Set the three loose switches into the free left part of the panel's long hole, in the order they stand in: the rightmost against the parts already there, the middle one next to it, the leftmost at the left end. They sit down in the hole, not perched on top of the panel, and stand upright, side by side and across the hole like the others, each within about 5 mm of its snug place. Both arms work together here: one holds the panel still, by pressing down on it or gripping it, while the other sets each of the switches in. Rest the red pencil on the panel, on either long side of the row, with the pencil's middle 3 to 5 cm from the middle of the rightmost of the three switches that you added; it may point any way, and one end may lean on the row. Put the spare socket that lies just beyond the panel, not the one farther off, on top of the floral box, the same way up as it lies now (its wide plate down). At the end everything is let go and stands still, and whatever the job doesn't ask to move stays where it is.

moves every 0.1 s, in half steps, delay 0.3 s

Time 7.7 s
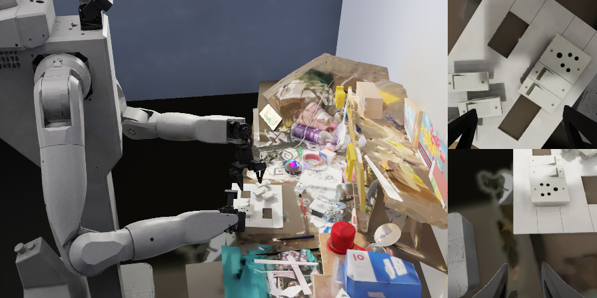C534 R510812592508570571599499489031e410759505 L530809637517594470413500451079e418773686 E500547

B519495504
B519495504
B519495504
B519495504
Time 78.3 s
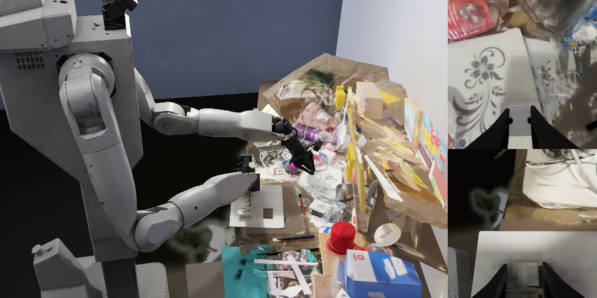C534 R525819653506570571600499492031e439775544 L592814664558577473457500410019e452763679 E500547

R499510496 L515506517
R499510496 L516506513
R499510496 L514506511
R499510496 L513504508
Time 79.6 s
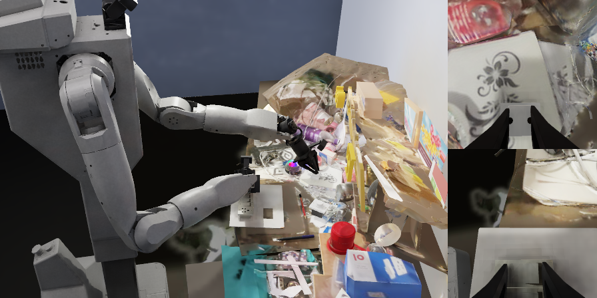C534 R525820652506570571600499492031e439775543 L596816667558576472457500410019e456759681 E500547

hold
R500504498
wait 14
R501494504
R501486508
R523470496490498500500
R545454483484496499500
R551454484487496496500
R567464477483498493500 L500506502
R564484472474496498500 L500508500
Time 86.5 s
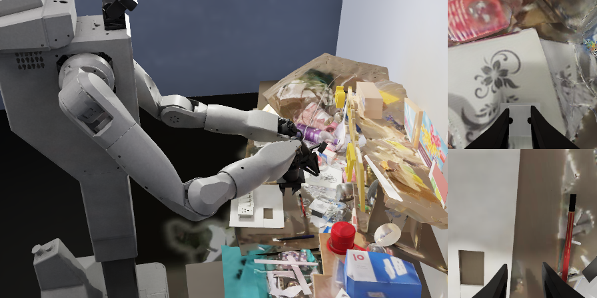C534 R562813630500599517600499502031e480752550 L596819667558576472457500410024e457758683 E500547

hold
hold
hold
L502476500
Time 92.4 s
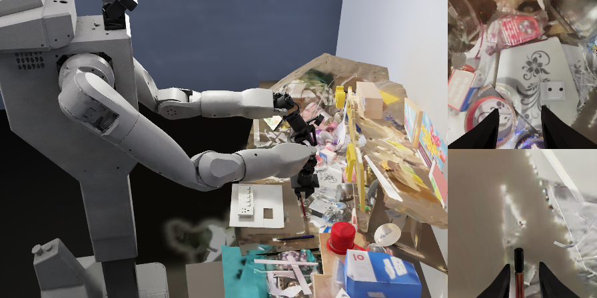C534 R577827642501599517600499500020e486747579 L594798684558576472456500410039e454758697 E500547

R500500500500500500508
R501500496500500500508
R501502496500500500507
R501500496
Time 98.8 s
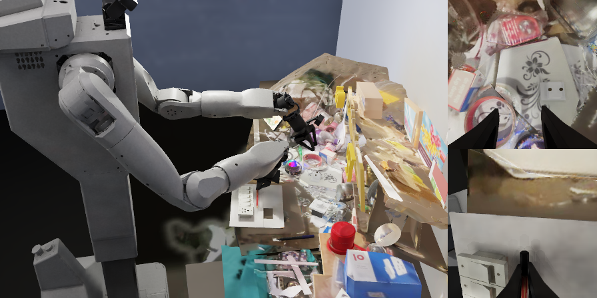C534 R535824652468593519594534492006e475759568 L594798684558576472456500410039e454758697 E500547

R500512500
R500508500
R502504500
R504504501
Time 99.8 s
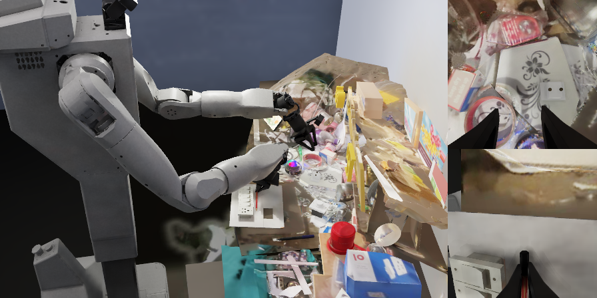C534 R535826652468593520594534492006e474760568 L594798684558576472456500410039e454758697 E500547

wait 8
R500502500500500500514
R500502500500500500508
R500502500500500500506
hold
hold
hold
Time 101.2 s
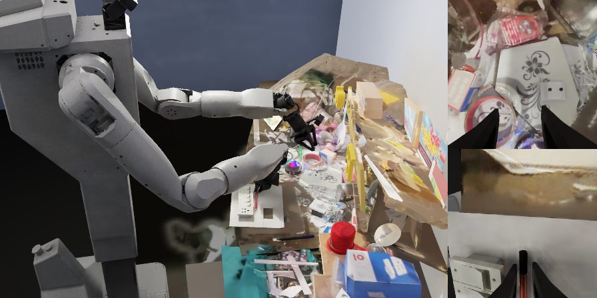C534 R535826652468593520594534492014e474760568 L594798684558576472456500410039e454758697 E500547

R511476498
R519450497
R519446473
R526450446
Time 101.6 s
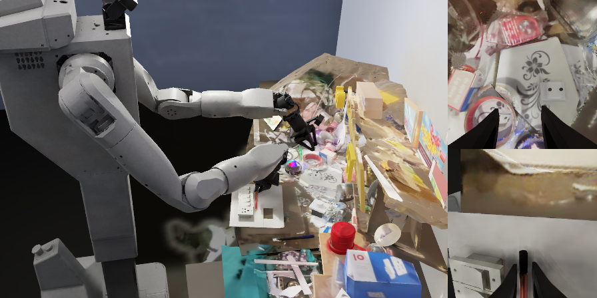C534 R534825652467592520593535493014e475759566 L594798684558576472456500410039e454758697 E500547

R518476442
R514484442e514484442
R505484448e514482442
R504478452
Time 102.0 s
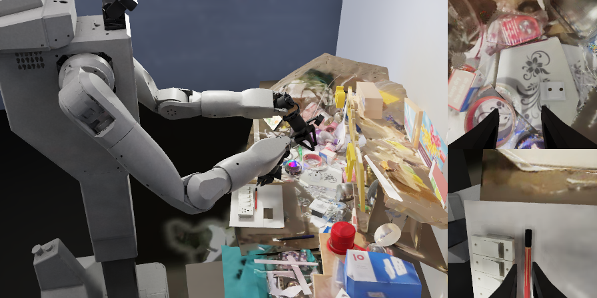C534 R538816646469593520594533493014e477757561 L594798684558576472456500410039e454758697 E500547

R516478468
R510482477
R504488476
R504488478e514482468
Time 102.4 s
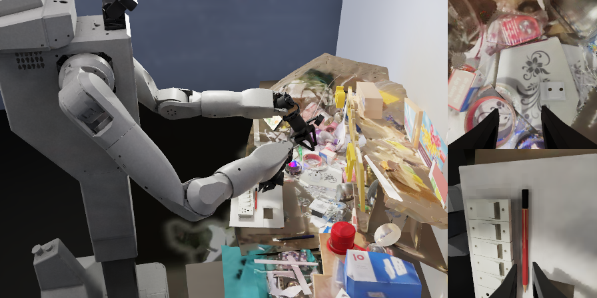C534 R538814637468593519594534493014e478754551 L594798684558576472456500410039e454758697 E500547

R503488480e515480470
R512488476
R514486480
R507490485
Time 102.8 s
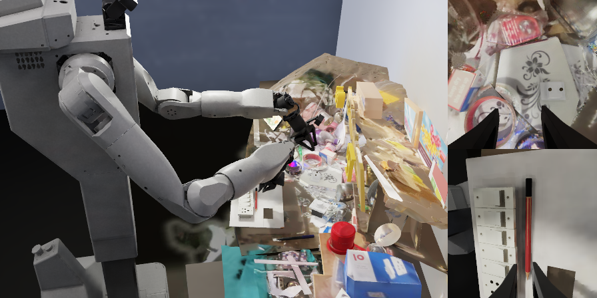C534 R536813634466592520593536493014e479752547 L594798684558576472456500410039e454758697 E500547

R504492487
R504492489e514482480
R503496492e513484484
R509494493
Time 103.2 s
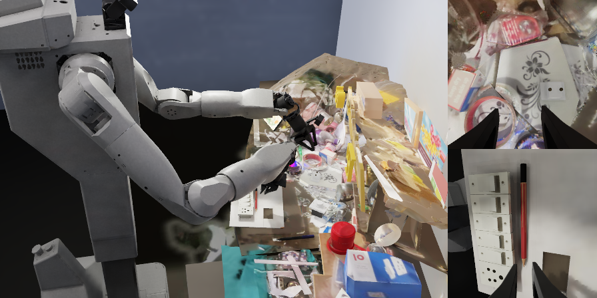C534 R538811631467592520594535493014e480750543 L594798684558576472456500410039e454758697 E500547

R511494498
R504496501
R504498501
hold
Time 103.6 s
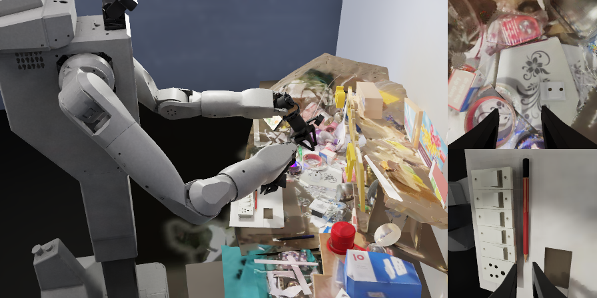C534 R538810630467592520593535493014e481748542 L594798684558576472456500410039e454758697 E500547

hold
hold
hold
hold
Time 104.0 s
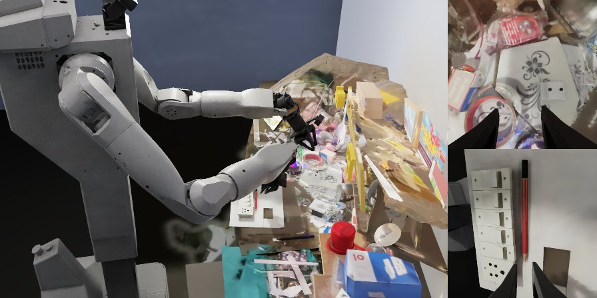C534 R538810630467592520594535493014e481748542 L594798684558576472456500410039e454758697 E500547

hold
hold
hold
hold
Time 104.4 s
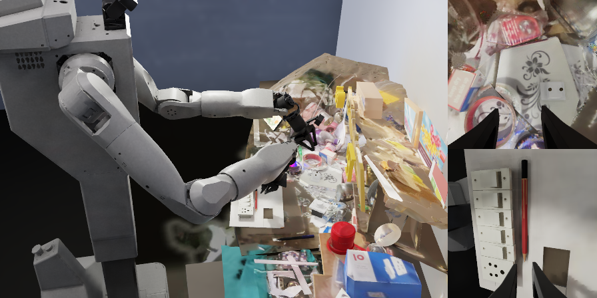C534 R538810630467592520594534493014e481748542 L594798684558576472456500410039e454758697 E500547

hold
hold
hold
hold
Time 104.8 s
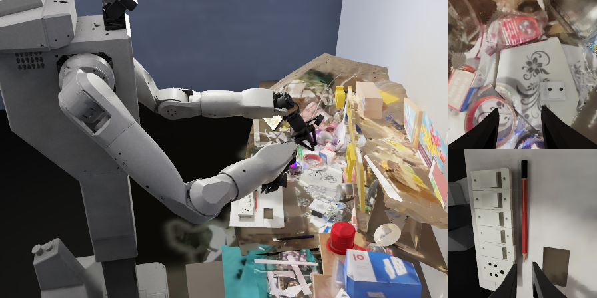C534 R538810630468592520594534493014e481748542 L594798684558576472456500410039e454758697 E500547

hold
hold
hold
hold
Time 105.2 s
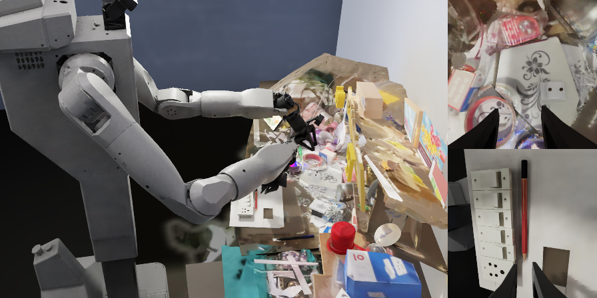C534 R538810630468592520594534493014e481748542 L594798684558576472456500410039e454758697 E500547

done
